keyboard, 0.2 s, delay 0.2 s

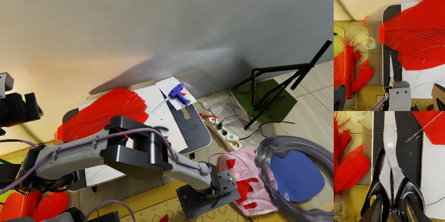R -338 624 200, -21 92 34, 92 7 39, 23. L -385 392 275, -15 88 45, 94 -2 35, 90. Camera 693, 0 80 61, 100 -1 0

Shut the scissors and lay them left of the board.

R> a2 f9 s1 k2 l1 x23
